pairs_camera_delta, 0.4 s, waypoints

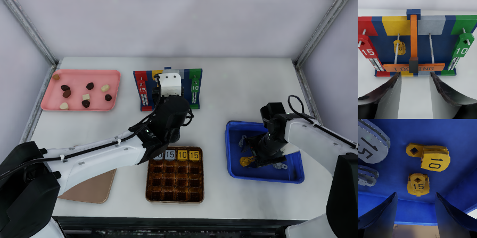R 244 137 728, 0 48 88, 24 85 -47, 46. L -31 -75 671, -4 -74 67, 100 -4 1, 37. Camera 737, 0 -49 -87

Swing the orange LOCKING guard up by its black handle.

R: position x=-2 y=+10 z=+15 rotation rx=-0.3 ry=-0.5 rz=-0.9 grip=-1 | L: position x=-2 y=-15 z=+7 rotation rx=+0.6 ry=-0.3 rz=-0.3 grip=-1
